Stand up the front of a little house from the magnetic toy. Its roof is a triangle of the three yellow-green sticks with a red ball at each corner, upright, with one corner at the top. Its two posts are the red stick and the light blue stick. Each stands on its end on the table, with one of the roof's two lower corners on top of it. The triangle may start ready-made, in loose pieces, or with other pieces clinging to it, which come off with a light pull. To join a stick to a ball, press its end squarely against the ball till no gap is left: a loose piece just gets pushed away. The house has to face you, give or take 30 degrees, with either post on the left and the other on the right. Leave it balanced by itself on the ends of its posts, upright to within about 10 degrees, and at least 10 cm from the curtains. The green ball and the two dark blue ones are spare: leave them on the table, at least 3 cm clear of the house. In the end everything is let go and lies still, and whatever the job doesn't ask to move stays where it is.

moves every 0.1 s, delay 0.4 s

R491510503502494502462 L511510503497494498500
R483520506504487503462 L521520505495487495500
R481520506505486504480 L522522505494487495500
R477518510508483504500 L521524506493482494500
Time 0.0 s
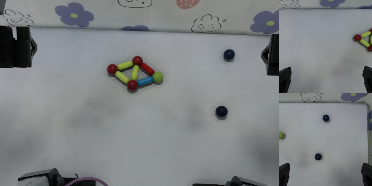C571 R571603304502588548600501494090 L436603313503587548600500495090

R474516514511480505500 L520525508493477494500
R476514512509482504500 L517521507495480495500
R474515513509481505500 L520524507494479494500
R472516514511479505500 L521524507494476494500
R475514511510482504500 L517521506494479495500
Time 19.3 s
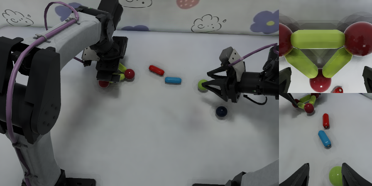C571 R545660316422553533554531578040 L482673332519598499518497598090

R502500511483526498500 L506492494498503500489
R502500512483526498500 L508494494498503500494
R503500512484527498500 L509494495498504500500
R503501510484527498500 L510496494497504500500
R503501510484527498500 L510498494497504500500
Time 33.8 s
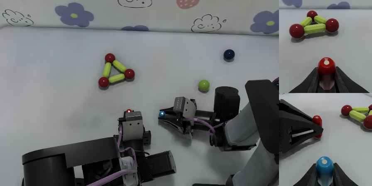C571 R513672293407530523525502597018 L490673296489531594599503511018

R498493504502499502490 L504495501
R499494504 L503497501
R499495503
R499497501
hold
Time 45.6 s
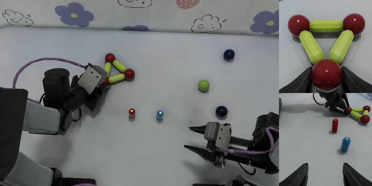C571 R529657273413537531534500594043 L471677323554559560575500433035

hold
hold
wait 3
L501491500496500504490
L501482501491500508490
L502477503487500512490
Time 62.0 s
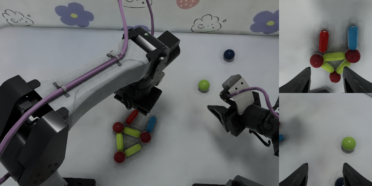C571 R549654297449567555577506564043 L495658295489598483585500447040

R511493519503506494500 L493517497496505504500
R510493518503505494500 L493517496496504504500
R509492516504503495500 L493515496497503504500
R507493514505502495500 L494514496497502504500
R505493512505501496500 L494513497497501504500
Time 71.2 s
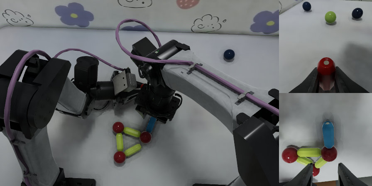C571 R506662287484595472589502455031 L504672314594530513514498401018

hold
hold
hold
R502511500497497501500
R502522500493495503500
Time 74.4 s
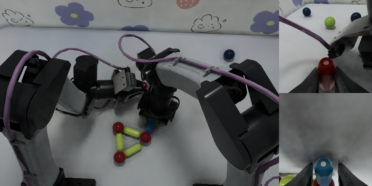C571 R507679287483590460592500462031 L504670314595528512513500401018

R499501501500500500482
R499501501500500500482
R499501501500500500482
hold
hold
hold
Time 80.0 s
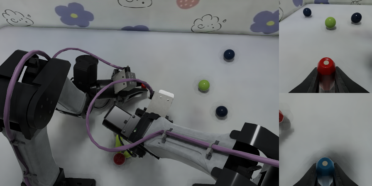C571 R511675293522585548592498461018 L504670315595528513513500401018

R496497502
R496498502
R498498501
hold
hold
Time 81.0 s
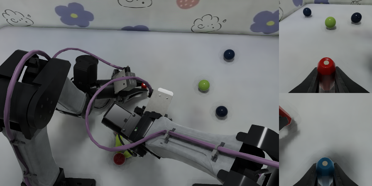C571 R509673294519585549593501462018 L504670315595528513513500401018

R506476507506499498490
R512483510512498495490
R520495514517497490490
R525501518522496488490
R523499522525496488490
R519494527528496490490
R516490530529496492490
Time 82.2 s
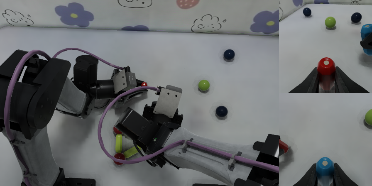C571 R519668303523562575596500471018 L504670315595528513513500401018

R502484518523498499490
R500485513517499502490
R499486509513501504490
R502495505508502503490
R505503502505502501490
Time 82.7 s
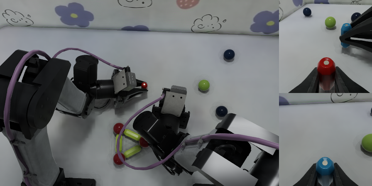C571 R524671310523540589597495477018 L504670315595528513513500401018

R507506500503502500490
R507508500503502500490
R506506499503502500490
R506505499
R505501498
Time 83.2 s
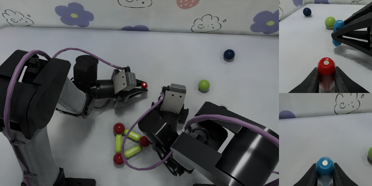C571 R523669314521530593598500478018 L504670315595528513513500401018

R505500498
R506501498
R506501497
R506502497
R505501498
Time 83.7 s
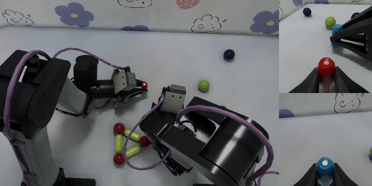C571 R523671314521529593598501478018 L504670315595528513513500401018

R503501499
hold
hold
hold
hold
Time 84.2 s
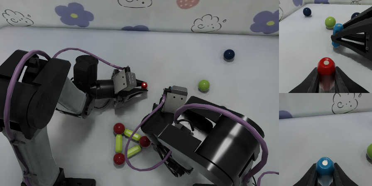C571 R525671314522528593597501477018 L504670315595528513513500401018

R500503500 L501502498
R499505501 L502504496
R499504501 L502504496
R498503502 L502504496
R497501503 L501504496
R496502503 L500505496
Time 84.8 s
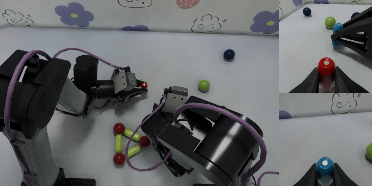C571 R525671313523528593597501476018 L504671314595528512513500401018

R496502503 L500504497
R496502502 L500502498
R496502502
R497502502
R496502501 L499500498
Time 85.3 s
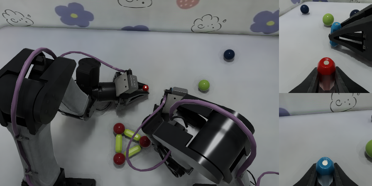C571 R525673313523528593597500476018 L505673313595528512513499401018

R497502501 L499500498
R496502501
R497502501
R498502500
R498502500
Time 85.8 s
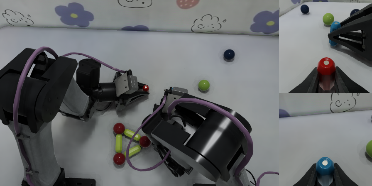C571 R525673314523527593597501475018 L505673313595528512513500401018

R499502499
R499502500
R499502500
R499502500
R499502500
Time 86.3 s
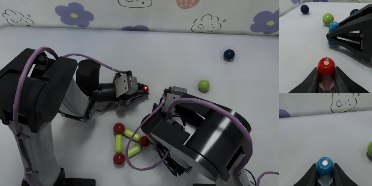C571 R525673314523527593597501475018 L505673313595528513513500401018

R499502500
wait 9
R500501499499500500527 L500500500500500500526
R500501499499500500527 L500500500500500500526
R500501499499500500522 L500500500500500500522
R501495501502502501500
R502493501503503502500
R501492501504503502500
R499482491504502502500 L492495499
R495471481504502502500 L484491499
R496473482503502501500 L486490498
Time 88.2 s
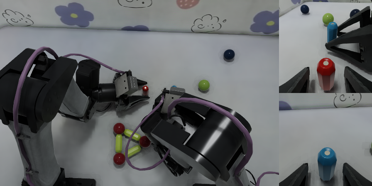C571 R524675314521531593598498479043 L505673313595528513513500401043

R498479480501500499500 L482482498
R504490478498499495500 L481479495503503498500
R505494477496491493508 L480475488501500500508
R501494480497484494508 L483472482499498502508
R499499482492481492505 L490471473496496505505
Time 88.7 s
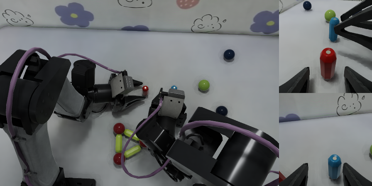C571 R521667310518527594598505480043 L501673313594529514516498401043

R490500484489479492500 L493473472495493507500
R484497485487478493500 L493481471494491508500
R487504483484477490500 L492488470492489508500
R493514480481476486500 L492495473490488509500
R495518479481475484500 L492498478489487509500
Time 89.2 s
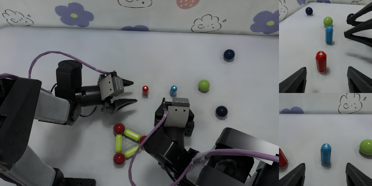C571 R522664302509532594600498491051 L495663308593532518520499402051

R496520479481473485500 L493501481489486509500
R495520478482472486500 L492504481488485510500
R494518478484470489500 L491506479488484510500
R492516477486469491500 L489505479488484511500
R490514477488468493500 L487507478488483511500
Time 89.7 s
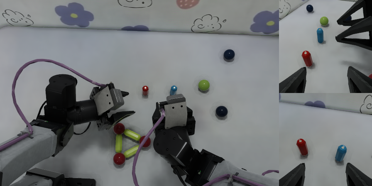C571 R517660299487544589598495517051 L493656297587541527531498405051

R488513476489466494500 L486510477487482511500
R487512476491465496500 L485512475487482512500
R486509476493465499500 L483514476487481512500
R484505475496464501500 L482513477487480513500
R482502475497464503500 L481510480489479513500
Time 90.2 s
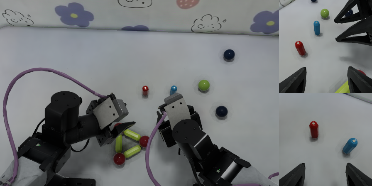C571 R517662295468558575589492545051 L492654289578551536544495410051

R482500474499464505500 L481506484490479512500
R481498474501464507500 L481500489493477511500
R481495473503464508500 L482496492495477510500
R480493472505464509500 L484494492496477509500
R481492472505464509500 L483494491497477508500
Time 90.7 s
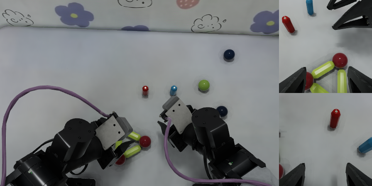C571 R516665290447564556570496571051 L490658276566565538556491418051

R482491472505465509500 L482495488498478507500
R485489479505473508500 L484494495500481504500
R485487482505475507500 L485495498500481503500
R487488484504477506500 L486495499500481502500
R489490484502479505500 L490495494500485503500
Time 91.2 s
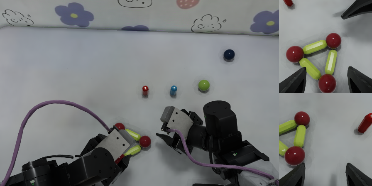C571 R513666282428561534542499591051 L487660267549578539568493427051

R492491486501483505500 L493493497501487501500
R493492486500485504500 L493493501501487500500
R494493487499486504500 L494493502502488499500
R494493488499486503500 L496492500502490500500
R494493488499487503500 L497492498502491500500
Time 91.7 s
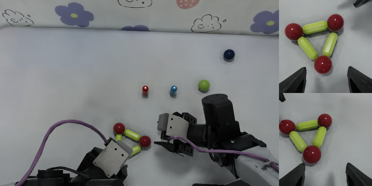C571 R510665277420558515517498599051 L483663260536584541577497437051

R494492487498487503500 L497493499501491500500
R495493487498487503500 L497493500501492500500
R495493488498490504500 L497492502502493499500
R496494490498493504500 L498490504503495498500
R496493490498495505500 L499490505503497498500
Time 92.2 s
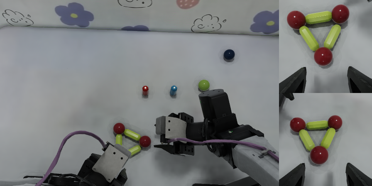C571 R509665276419559505505498600051 L482664257530586542583498444051

R496493492498495505500 L499489506504497498500
R495493493498496505500 L500490506504498499500
R496494495499497504500 L500490506504498499500
R497495497499498503500 L500491505503499499500
R498497499 L499495504
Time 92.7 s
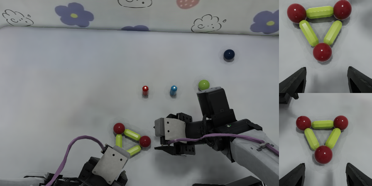C571 R509665274420559500500499600051 L481665257528586542585498448051

R499498500 L498498502
hold
hold
hold
hold
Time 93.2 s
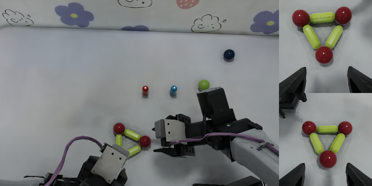C571 R508663273417556497497500600051 L481662258528585545586499449051

hold
R495512501 L502511505
R490521502 L503520509500499500500
R489524502501499499500 L502526511
R490523502 L503527508
R491518506504502500500 L505524505
R492517505504502499500 L506521502498503499500
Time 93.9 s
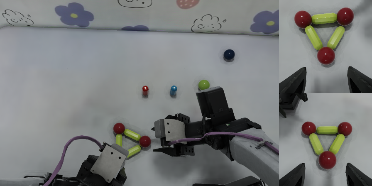C571 R507664273417556496496501600051 L481663259527584546587499450051

R495514504503503499500 L506518500497503499500
R496512505503503499500 L505516499497502499500
R497511504502503499500 L504516499497502499500
R497512502502502498500 L503516498497502500500
R497512500502502498500 L502517498497502500500
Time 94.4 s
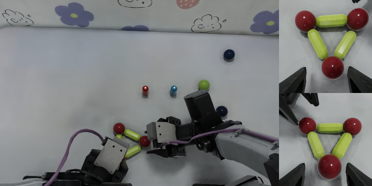C571 R503671272417555493493502600051 L481670264526584548588501452051

R498512500502502498500 L502516498497502500500
R499511500501503498500 L501514498498502500500
R501508501501503498500 L500511498498502500500
R501506501501503498500 L500509497498502500500
R502505500501502497500 L498508497497502500500
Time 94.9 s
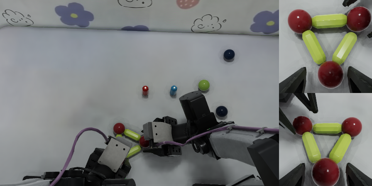C571 R500675273416554494493500600051 L483674265526584548588501452051

R503506499500502497500 L497509497497502501500
R503506498500502497500 L496509497497502501500
R503506498500502497500 L498507496
R503505498500502498500 L500504497
R502503499 L501501499
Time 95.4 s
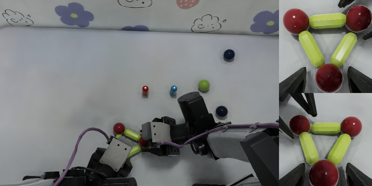C571 R500675274416554495494500600051 L483675265527584548587500452051

hold
hold
hold
hold
hold
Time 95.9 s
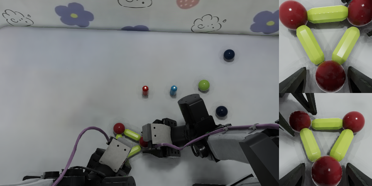C571 R500677273417556496495500600051 L483677264527585546587499450051

hold
R500500499500499500460 L499500500500499500460
R500500499500499500460 L499500500500499500460
R500500499500499500466 L499500500500499501466
R500500499500500500466 L499500500501499501466
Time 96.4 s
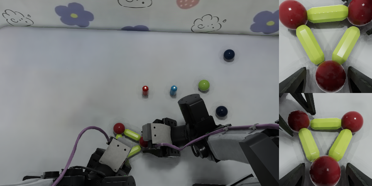C571 R500677273417556497496500600051 L483677264527585545587499450051

R500500499500500500466 L499500500501500501466
hold
hold
hold
hold
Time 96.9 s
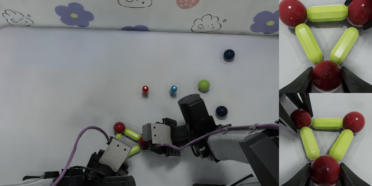C571 R500677273417556497496500600035 L483677264527585545587499450035

hold
hold
R500499500 L500498500501499498490
R500498500 L501497500502498496490
R500497500 L501497500503497494490
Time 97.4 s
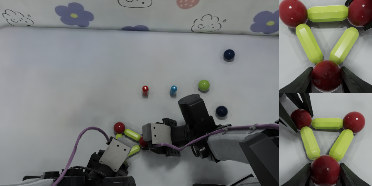C571 R500677273417556497496500600035 L483677264527585546587499450035

R500496500 L501497501503496493490
R500495501 L500497501504495493490
R500495502 L500497502504494492490
R500496502 L500498502503495494490
R500497503 L499498503502496496490
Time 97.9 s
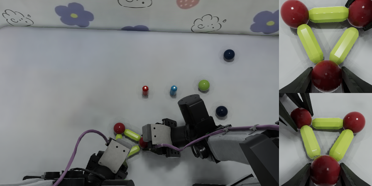C571 R500677273417556496495500600035 L483676264528583547587499451035

R499497503 L500498503501498497490
R499497503 L500499502
R499497503
R499498504
R499498503
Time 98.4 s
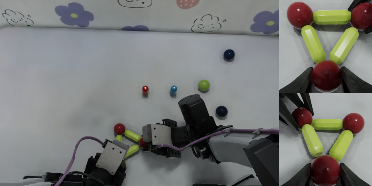C571 R501676272417556496495500600035 L482676263530580551589495455035

R499499503
R499499503 L502499500
R499499503 L502499500
R499499503
hold
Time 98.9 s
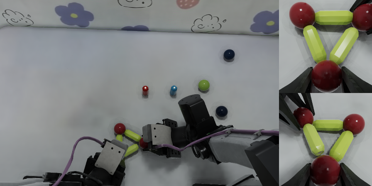C571 R501676272417556496495500600035 L482675264531580552589494455035

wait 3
R499501499
R497502497
R497501497499499500490 L503498500500500499490
R497501495 L505497500500500497490
R498501494498499501490 L506496500501500497490
R498501493498498501490 L509494500501499496490
